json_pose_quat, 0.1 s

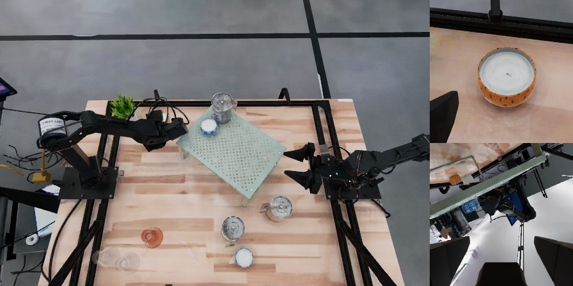R 9 -213 216, 18 98 -5, -88 18 44, 80. L 235 231 74, 75 14 -65, 17 -99 -1, 79. Camera -255 10 934, 42 1 -91, 0 -100 0
{"right": {"position": [0.009, -0.213, 0.216], "rotation": [0.416, -0.326, 0.646, 0.550], "gripper": 0.080}, "left": {"position": [0.235, 0.231, 0.074], "rotation": [0.040, -0.904, -0.076, -0.419], "gripper": 0.079}}

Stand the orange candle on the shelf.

{"left": {"position": [0.232, 0.233, 0.069], "rotation": [0.050, -0.904, -0.086, -0.416], "gripper": 0.080}}
